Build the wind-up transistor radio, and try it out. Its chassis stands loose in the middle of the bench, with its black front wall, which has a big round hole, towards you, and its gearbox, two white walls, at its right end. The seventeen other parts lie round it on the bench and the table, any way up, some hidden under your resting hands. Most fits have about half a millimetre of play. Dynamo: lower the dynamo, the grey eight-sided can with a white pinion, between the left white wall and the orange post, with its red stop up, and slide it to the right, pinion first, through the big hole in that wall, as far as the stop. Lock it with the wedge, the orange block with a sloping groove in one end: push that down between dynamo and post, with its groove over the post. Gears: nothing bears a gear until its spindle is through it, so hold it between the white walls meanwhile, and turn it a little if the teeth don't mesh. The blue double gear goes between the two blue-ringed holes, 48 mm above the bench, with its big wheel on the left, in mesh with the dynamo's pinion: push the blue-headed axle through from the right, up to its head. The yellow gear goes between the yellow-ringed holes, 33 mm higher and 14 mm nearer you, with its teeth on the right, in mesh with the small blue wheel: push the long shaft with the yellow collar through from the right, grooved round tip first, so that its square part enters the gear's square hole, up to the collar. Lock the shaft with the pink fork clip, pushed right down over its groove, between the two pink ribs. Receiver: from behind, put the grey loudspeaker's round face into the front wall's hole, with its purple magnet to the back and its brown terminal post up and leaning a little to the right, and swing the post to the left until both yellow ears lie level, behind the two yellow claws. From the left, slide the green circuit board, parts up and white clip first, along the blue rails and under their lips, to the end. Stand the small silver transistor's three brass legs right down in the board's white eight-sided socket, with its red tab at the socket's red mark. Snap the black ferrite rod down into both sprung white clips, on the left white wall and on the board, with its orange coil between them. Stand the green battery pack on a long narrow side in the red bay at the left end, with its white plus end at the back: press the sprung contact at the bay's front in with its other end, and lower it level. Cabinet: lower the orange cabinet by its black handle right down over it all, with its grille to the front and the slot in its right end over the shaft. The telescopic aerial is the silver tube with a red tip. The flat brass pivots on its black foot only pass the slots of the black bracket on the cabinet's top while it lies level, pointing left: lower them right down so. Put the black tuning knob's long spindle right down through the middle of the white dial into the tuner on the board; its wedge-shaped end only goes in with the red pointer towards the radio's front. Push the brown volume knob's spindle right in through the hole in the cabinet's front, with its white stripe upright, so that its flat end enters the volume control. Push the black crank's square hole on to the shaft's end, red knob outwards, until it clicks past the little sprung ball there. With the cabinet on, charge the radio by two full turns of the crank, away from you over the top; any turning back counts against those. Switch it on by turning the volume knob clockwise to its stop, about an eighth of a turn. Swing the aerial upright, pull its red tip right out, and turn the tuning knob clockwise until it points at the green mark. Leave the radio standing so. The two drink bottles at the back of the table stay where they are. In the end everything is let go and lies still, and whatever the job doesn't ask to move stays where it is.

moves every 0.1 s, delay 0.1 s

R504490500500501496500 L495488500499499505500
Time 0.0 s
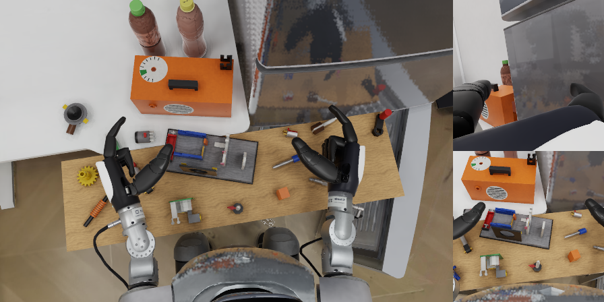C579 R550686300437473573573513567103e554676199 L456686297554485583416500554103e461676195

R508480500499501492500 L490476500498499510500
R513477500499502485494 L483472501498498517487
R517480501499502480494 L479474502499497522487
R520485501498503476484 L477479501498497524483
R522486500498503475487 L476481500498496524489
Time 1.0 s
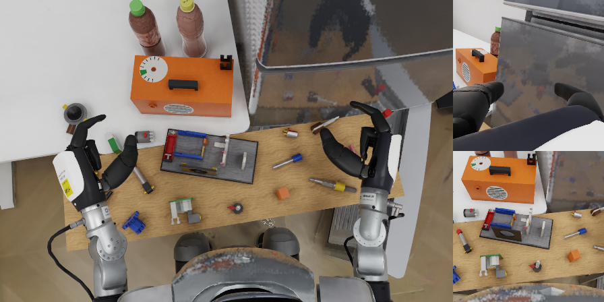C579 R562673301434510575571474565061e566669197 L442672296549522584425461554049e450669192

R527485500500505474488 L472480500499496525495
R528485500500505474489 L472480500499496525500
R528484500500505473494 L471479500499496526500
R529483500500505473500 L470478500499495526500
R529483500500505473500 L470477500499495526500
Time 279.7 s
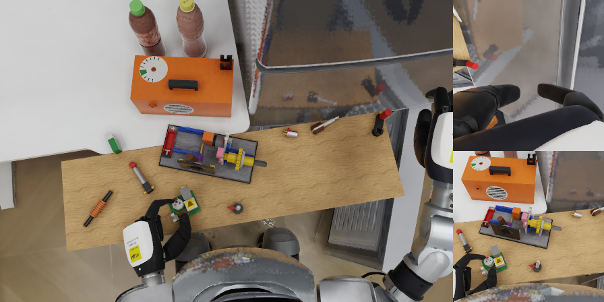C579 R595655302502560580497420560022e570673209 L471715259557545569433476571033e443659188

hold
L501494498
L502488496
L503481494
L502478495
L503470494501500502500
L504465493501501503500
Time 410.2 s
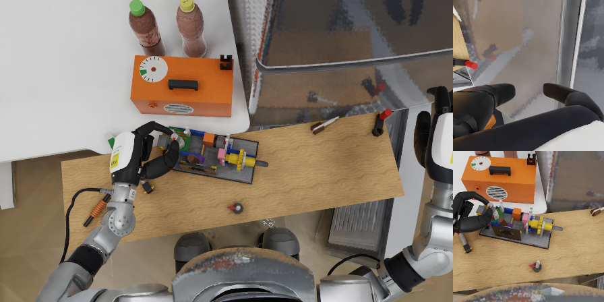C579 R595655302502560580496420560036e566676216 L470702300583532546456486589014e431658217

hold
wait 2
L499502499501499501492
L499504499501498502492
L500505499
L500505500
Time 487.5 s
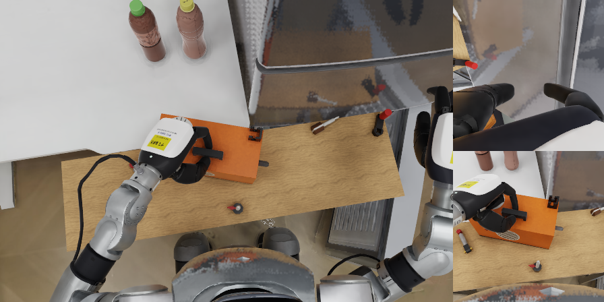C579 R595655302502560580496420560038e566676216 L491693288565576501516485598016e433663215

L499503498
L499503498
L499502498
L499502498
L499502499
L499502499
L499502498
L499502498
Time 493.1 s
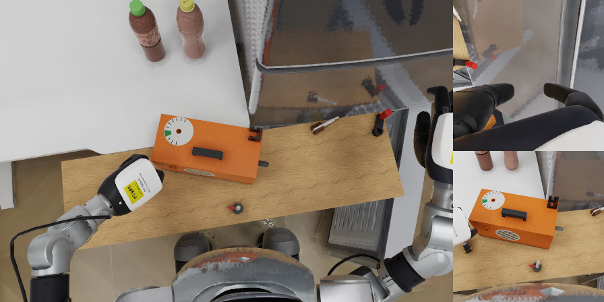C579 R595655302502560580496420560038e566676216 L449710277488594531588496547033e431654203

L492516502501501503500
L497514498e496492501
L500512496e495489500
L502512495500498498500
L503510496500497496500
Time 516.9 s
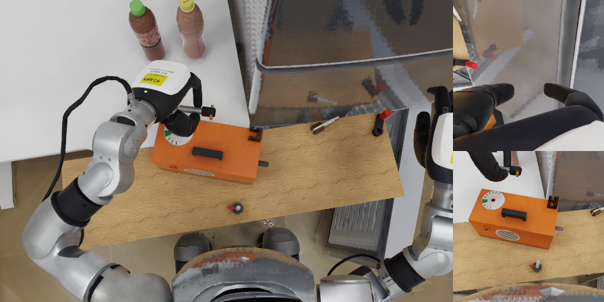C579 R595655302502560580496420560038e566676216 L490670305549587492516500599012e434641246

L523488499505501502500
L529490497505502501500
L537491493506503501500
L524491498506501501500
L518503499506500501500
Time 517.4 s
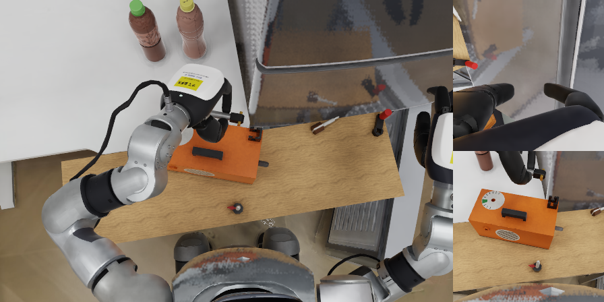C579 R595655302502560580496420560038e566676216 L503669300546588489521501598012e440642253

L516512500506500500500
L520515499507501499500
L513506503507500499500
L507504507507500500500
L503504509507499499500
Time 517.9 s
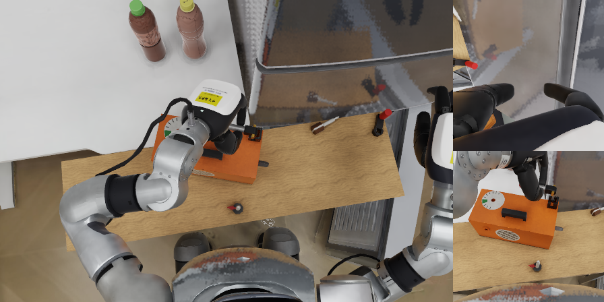C579 R595655302502560580496420560038e566676216 L508679298546588488521502598012e443646255

L503506509507500499500
L502503510507500499500
L503499510508501499500
L503497510507500499500
L504496509507500499500
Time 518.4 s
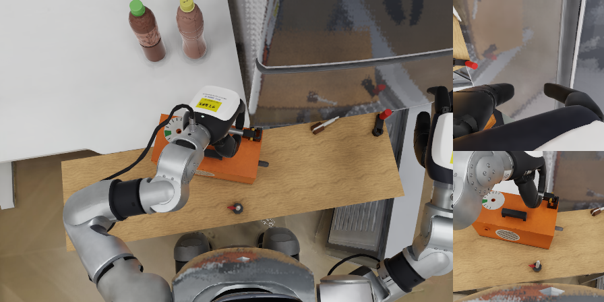C579 R595655302502560580496420560038e566676216 L508685297546588488521502598012e443650254

L504496510507500499500
L503496509507500499500
L503495510507500499500
L503492509507501499500
L503490509507501499500
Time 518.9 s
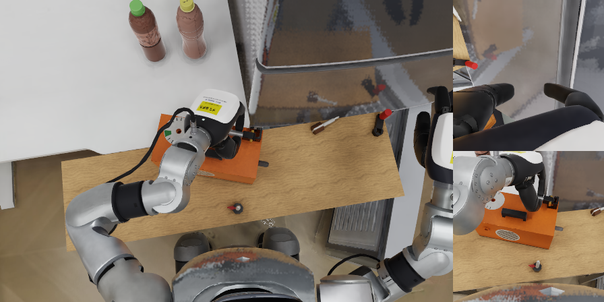C579 R595655302502560580496420560038e566676216 L508689297546588489521502598012e443651253

L503488509507501499500
L503487510506500499500
L503487510506500499500
L503487509506500499500
L502489508506500499500
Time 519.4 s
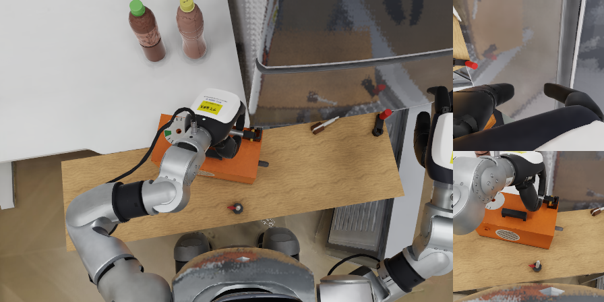C579 R595655302502560580496420560038e566676216 L508688298546588491521500598012e443652253

L502492505504500499500
L502494502
L502497501
L501498500
hold
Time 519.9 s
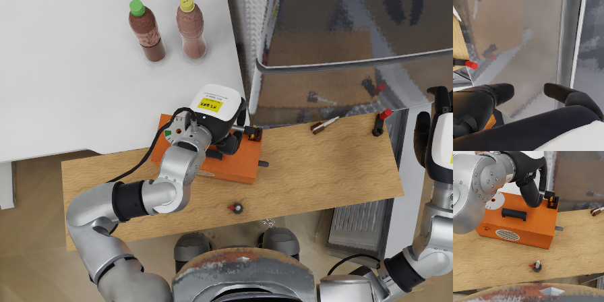C579 R595655302502560580496420560038e566676216 L509686300546588494521496598012e444652253

hold
hold
L501503502
L503505503500498498500
L504506503500498498500
L502507502
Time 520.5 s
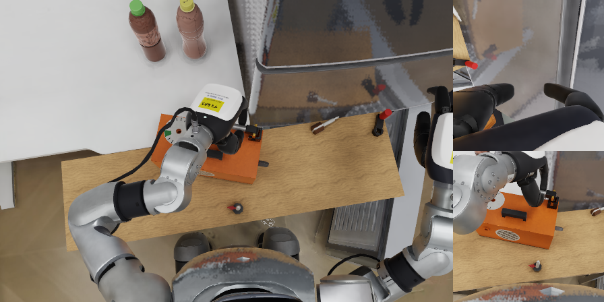C579 R595655302502560580496420560038e566676216 L510686300548587495520495598012e444652253

L499508501
L498509500
L499509498
L500507498
L500506498
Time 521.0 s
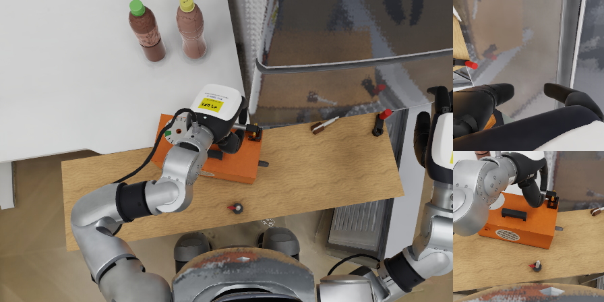C579 R595655302502560580496420560038e566676216 L510687301549587496519495598012e445654253

L500505498
L500505498
L500505498
L500505498
L500503499
hold
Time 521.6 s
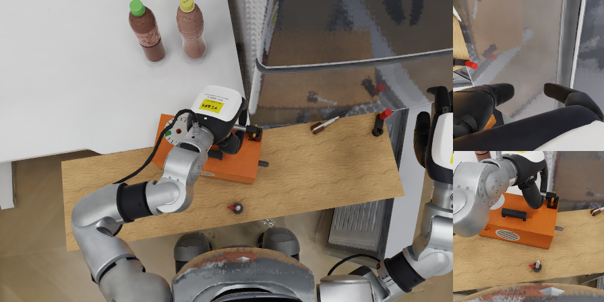C579 R595655302502560580496420560038e566676216 L510688301548587495519495598012e445654252

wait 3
L500502500
L500504499
L500505499
L500505500501499500500
L500503500
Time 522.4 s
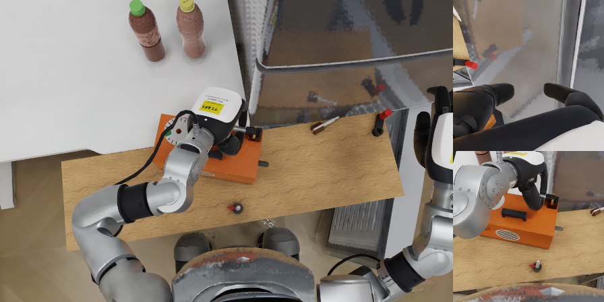C579 R595655302502560580496420560038e566676216 L510690300548587495519495598012e445655252

hold
hold
hold
L500502500
L500504500
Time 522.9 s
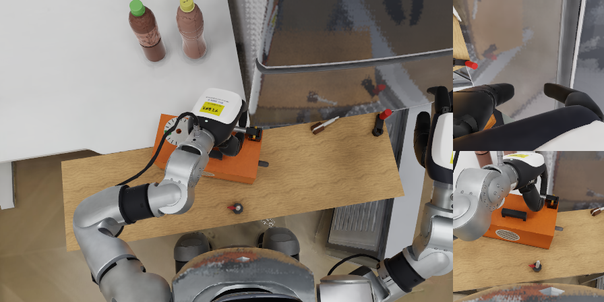C579 R595655302502560580496420560038e566676216 L510691300548588496518495598012e445655252

L500504500
L500502500
hold
hold
L500503501
L500505501
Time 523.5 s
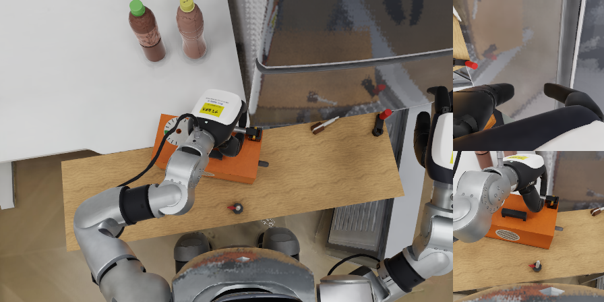C579 R595655302502560580496420560038e566676216 L510692300548587496518495598012e445656251

L500507500
L500508499
L500506499
L500503500
hold
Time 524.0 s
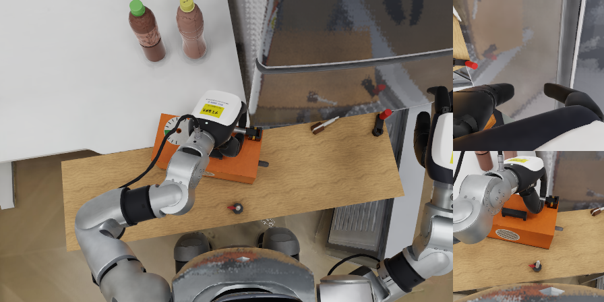C579 R595655302502560580496420560038e566676216 L510694301548587496518494598012e445657251

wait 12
L500502499
L499503498498500500500
L499503498
L499502498
L499502498
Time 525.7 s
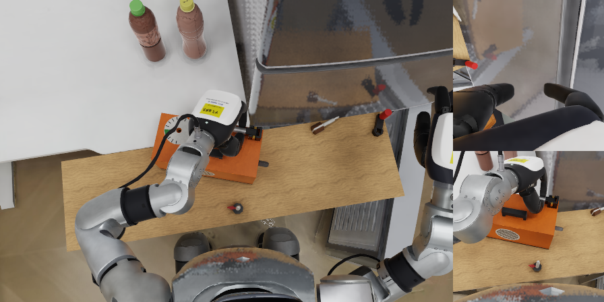C579 R595655302502560580496420560038e566676216 L510694301548587496518494598012e445657251

L499502498
L499502498
L499502498
L499502498
L499502498
L500502499
L500502499
L500502499
L500502499
L500502499
hold
L500501500500500500519
L500500500500500500519
L500499501500500500509
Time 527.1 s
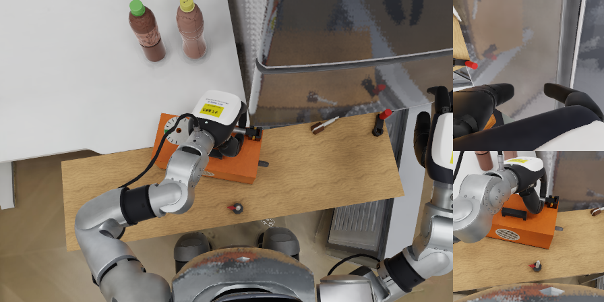C579 R595655302502560580496420560038e566676216 L510695300548587493518498598018e445657251

L502494504
L502495504
L502495504
L502494504
L502495504
L502495504
L501495504
L501495503
L501496503
L501496502
L501497502
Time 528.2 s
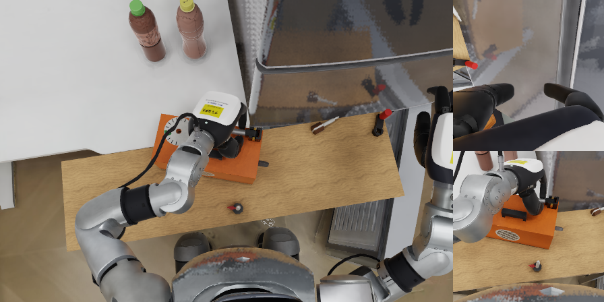C579 R595655302502560580496420560038e566676216 L510695300548587494518497598019e445657251

L500498501
hold
hold
hold
hold
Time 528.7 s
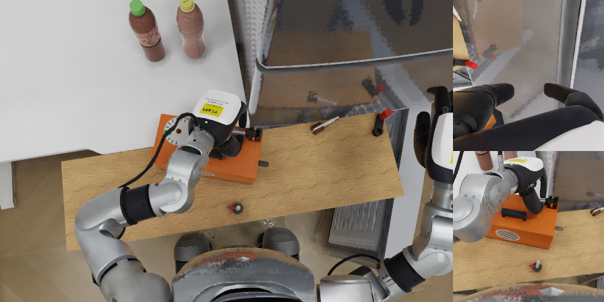C579 R595655302502560580496420560038e566676216 L510694301548587495518496598019e445656251

hold
L499492500
L497484500
L495470500
L493461500
L492452493499499499500
L491448487500499500500
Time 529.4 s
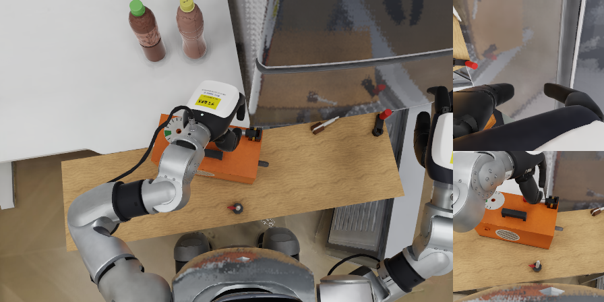C579 R595655302502560580496420560038e566676216 L508680302548588497519493598019e443651253

L495470474502501499507
L500495464504502498507
L501509469503502498505
L501509478504501497505
L499511483503501496505
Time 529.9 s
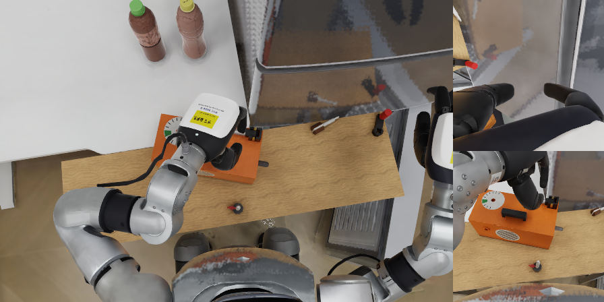C579 R595655302502560580496420560038e566676216 L508673290550587500522487597022e442650250

L500511482503502495506
L503505482506504494505
L503500484508504493505
L501502483508503492505
L500505478507502489500
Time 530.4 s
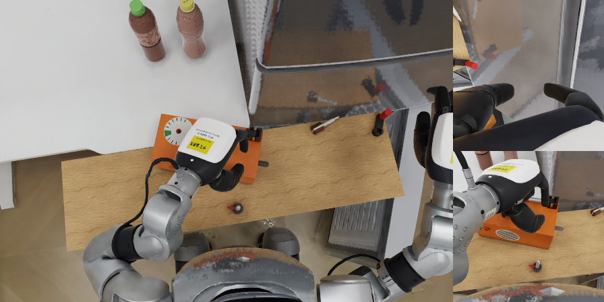C579 R595655302502560580496420560038e566676216 L509679281562579500521484596025e447670228

L501510471507503486500
L508509465506504481500
L519505460504505476500
L523501464502501471500
L521502466500498471500
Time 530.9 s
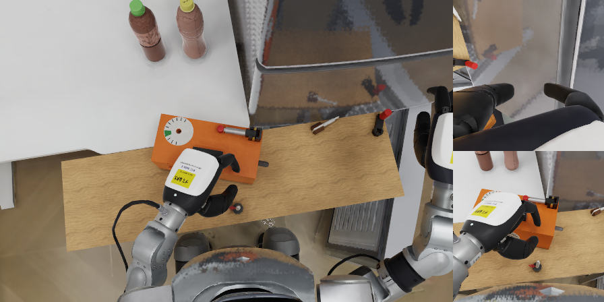C579 R595655302502560580496420560038e566676216 L506688270575565510511474596026e455671192

L518508468498496471500
L517512470497493472500
L515516475496493475500
L514517477496494478500
L512518482496496483500
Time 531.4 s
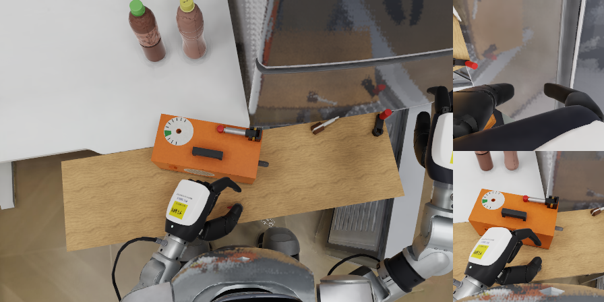C579 R595655302502560580496420560038e566676216 L507698262588544520493471595026e457664182

L512519484495497486500
L511517488495499489500
L510516489496500491500
L510509490496500492500
L511507490496500493500
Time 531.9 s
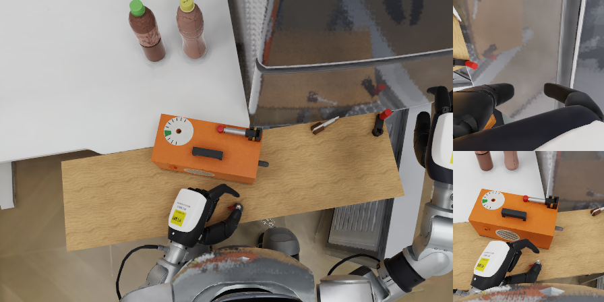C579 R595655302502560580496420560038e566676216 L507707261590538522489472595026e457668185

L511506490496500493500
L511506491496501493500
L511503490495501493500
L511502490496500493500
L511502491496500493500
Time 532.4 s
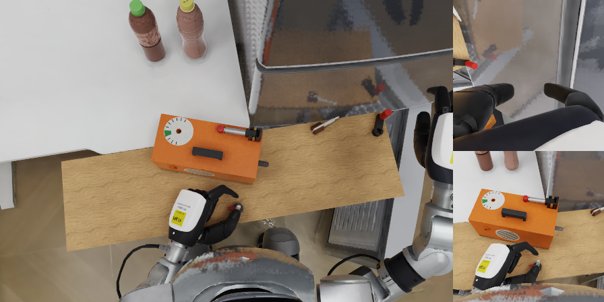C579 R595655302502560580496420560038e566676216 L507711261590538522489472595026e457670188

L511504491496500493500
L511504490496501493500
L511502489496501493500
L512499489496501494500
L512497490496500494500
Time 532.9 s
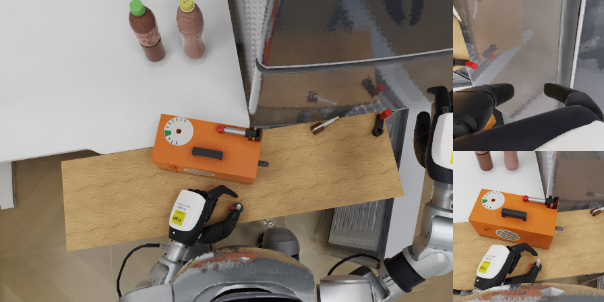C579 R595655302502560580496420560038e566676216 L506713261590537522489472595026e457671189

L511496491496500494500
L511495491496500494500
L511496491496500494500
L508495495497499494500
L505497497498500496500
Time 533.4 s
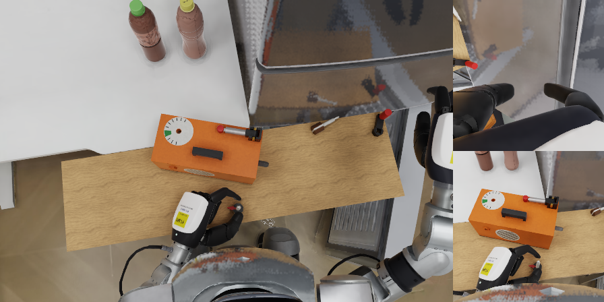C579 R595655302502560580496420560038e566676216 L509713259592534520488474596026e457671189

L502499498
hold
hold
hold
hold
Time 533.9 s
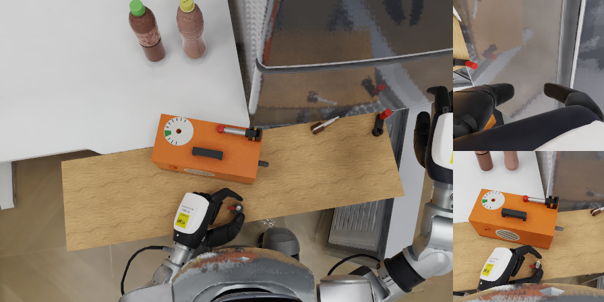C579 R595655302502560580496420560038e566676216 L509712259592533520487475596026e457671189

hold
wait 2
L499502501
L498505501501499501500
L497508500
L498508500
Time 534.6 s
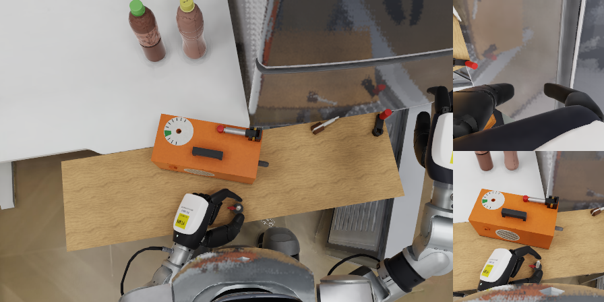C579 R595655302502560580496420560038e566676216 L508714259592532522485476596026e457671189

L500506499
L500503499
L501502498
hold
L501501499500501500471
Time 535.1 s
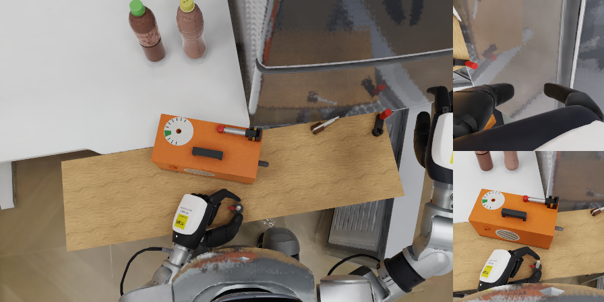C579 R595655302502560580496420560038e566676216 L508715259592533522486476596026e457671190

L501501499500501501471
L501500500500501500492
hold
hold
hold
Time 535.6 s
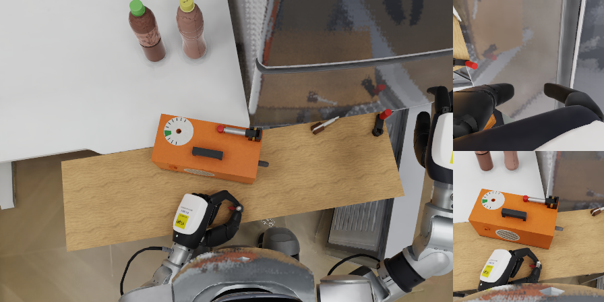C579 R595655302502560580496420560038e566676216 L509715259592533521487476596008e457671190

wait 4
L500498500
L499495500
L499492501
L499489502
L497485503
L497479504
L489476505498496502498
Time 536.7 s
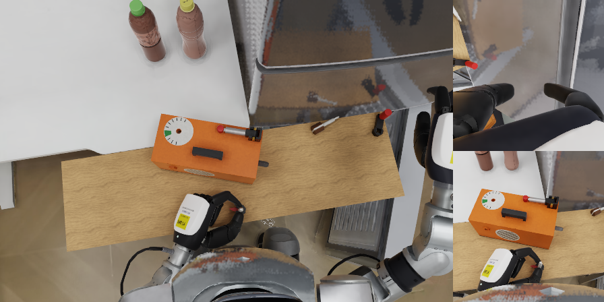C579 R595655302502560580496420560038e566676216 L510710258593533519488476596008e457668187

L481476507494494503498
L469482509489491504498
L462486511486489505498
L458492511484487506498
L456495511483487506498
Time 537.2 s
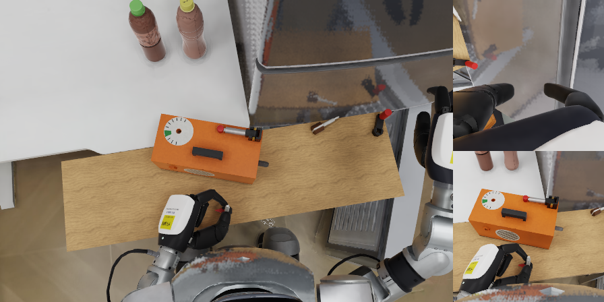C579 R595655302502560580496420560038e566676216 L498705258588542522478494597008e456660180

L456498511483487506498
L455500509482487506498
L455501508482487507498
L455502507482487507498
L454502507482487507498
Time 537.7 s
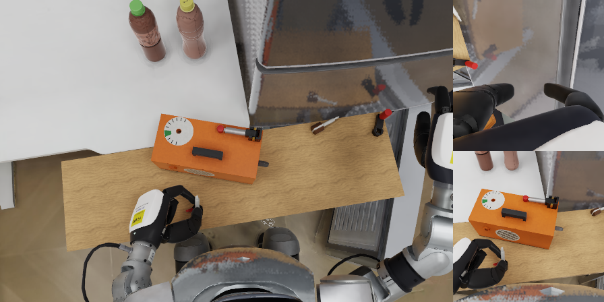C579 R595655302502560580496420560038e566676216 L481706260580555523462518591008e453656178

L453503506482487508498
L452503505481487508498
L451503504481486508498
L450503504481485509498
L449503503481485509498
